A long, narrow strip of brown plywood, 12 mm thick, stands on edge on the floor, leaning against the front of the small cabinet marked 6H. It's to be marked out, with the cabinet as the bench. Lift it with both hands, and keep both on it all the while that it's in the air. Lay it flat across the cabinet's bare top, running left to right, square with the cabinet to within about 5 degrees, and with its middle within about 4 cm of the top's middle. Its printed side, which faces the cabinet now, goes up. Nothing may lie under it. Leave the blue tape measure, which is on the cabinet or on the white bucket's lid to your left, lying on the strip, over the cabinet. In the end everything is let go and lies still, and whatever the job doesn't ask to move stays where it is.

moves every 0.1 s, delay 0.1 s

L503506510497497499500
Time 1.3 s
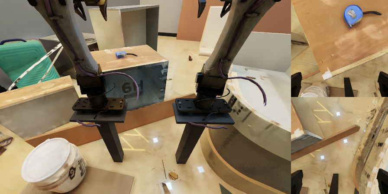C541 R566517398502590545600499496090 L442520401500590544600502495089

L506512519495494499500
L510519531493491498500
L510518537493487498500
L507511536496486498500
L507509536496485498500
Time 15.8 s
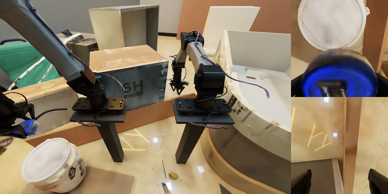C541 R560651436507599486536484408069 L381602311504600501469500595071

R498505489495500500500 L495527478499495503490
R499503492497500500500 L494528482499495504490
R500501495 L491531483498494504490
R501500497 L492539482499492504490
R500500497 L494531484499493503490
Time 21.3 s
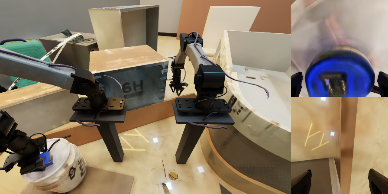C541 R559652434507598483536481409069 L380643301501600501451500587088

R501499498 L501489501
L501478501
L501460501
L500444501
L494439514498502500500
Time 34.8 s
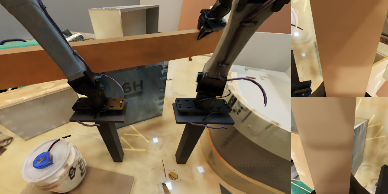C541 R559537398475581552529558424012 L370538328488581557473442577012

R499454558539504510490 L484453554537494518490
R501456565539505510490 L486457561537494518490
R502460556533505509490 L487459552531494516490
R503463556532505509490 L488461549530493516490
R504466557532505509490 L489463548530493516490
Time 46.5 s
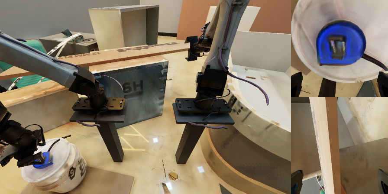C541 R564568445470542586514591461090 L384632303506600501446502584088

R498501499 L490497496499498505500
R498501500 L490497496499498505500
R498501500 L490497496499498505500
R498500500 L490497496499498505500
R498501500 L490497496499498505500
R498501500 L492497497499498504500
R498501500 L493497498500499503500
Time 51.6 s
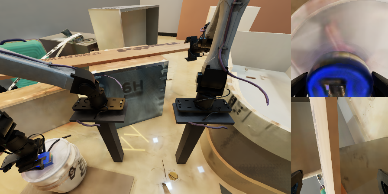C541 R564568445469542586513591461090 L380642301503600500451501587071

L498426505500508501490
L495419508500512502490
L501420518500515500490
L508425528501517497490
L513431539502518495490
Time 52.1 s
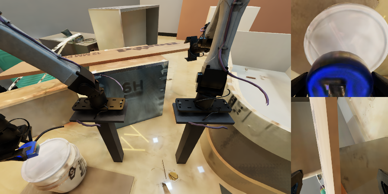C541 R564568445469542586513591461090 L376614303498600498462501592071

L516434543502518495490
L517436546501517495490
L517436547501517496490
L517437547501516496490
L514436546500515497490
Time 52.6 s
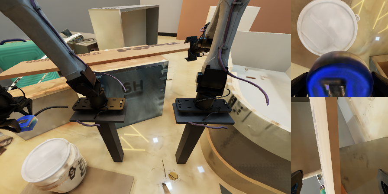C541 R564568445469542586513591461090 L378592320500600499485501599071

L513436546500515498490
L515437548500514499490
L522441549500513498490
L527444550500512498490
L529453545500510498490
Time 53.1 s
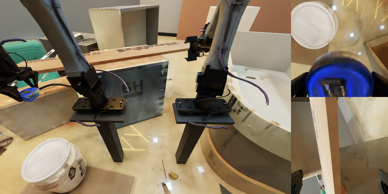C541 R564568445469542586513591461090 L381572341501600499510501599071

L529460539500508499490
L527465534500506499490
L520473521
L519474522500502501490
L522474526501503502490
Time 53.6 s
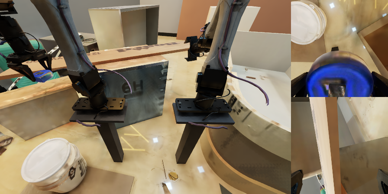C541 R564568445469542586513591461090 L388564355504600498523501597071

L525472532501506503490
L519474525501504503490
L519476523501503503490
L522479524501503502490
L526479530501505503490
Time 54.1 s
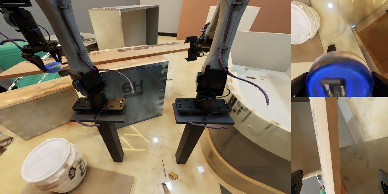C541 R564568445469542586513591461090 L395559367504600498533501594071

L521480523501504503490
L520481522501503503490
L522483523501503502490
L526484529501505502490
L521486522501504502490
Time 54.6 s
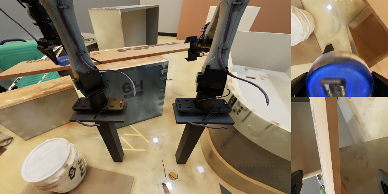C541 R564568445469542586513591461090 L404556380502600498545501590071

L521489521500503501490
L522490523500503501490
L526490529500505501490
L520491522500504501490
L519491522500503501490
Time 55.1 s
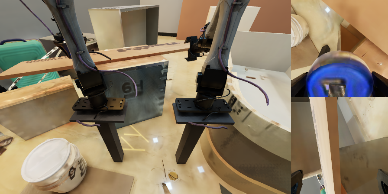C541 R564568445469542586513591461090 L414555392501600499555500584071

L521491523500503500490
L525491530500505501490
L521491522500504501490
L520492521500504501490
L521492522500504501490
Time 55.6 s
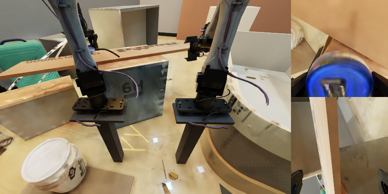C541 R564568445469542586513591461090 L422555403501600498562500579071

L524492529500506501490
L520492522500505501490
L520493521500504501490
L521493521499505501490
L524494528500506501490
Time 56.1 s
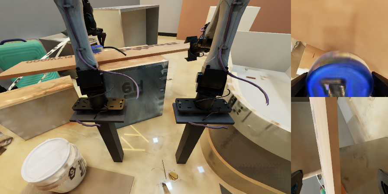C541 R564568445469542586513591461090 L429555415501600498569500573071

L520494521500505501490
L520496519499505501490
L520495520499505501490
L524496528500506501490
L520496519500505501490
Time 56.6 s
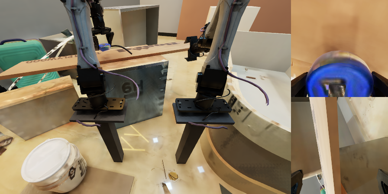C541 R564568445469542586513591461090 L438556427501600499576500565071

L520501517499505501490
L519505518498505501490
L520508524499505501490
L516519518500504501490
L513526509
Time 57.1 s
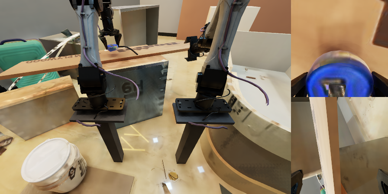C541 R564568445469542586513591461090 L446563437501600498582501558071

L506525503
L502524503
L500516503
L500506502
L500502501501498501519
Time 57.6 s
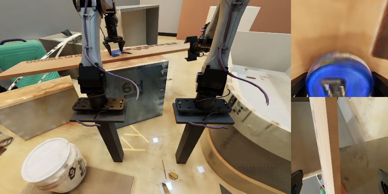C541 R564568445469542586513591461090 L448570438501600497583501556071

L500502500501498501519
L500502500501498501517
L500502497
L500501496
L500500496
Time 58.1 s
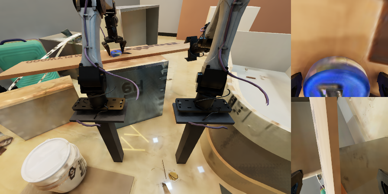C541 R564568445469542586513591461090 L448571439501600499582500557088

L500490496
L500479496
L500463495
L500451494
L500448480503499501500
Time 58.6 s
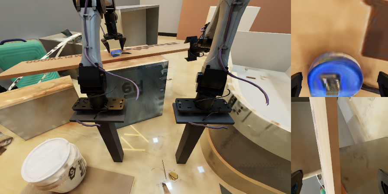C541 R564568445469542586513591461090 L448562441501600503582498557088

L501450466505498501500
L501456454507498501500
L501451457513498501500
L501457467514499501500
L500466476511499501500
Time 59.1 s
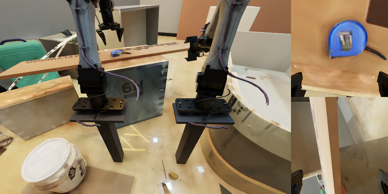C541 R564568445469542586513591461090 L448548427500600509582495557088

L500480488507499501500
L500490493504499501500
L500493495503499501500
L500491496503499501500
L500490496504499501500
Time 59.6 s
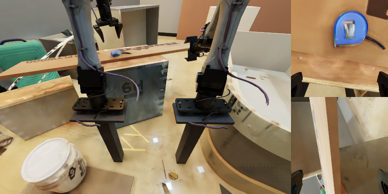C541 R564568445469542586513591461090 L448546424500599511582493557088

L500489496504499501500
L500490496504499501500
L500489496504499501500
L500489495503499501500
L500488495503499501500
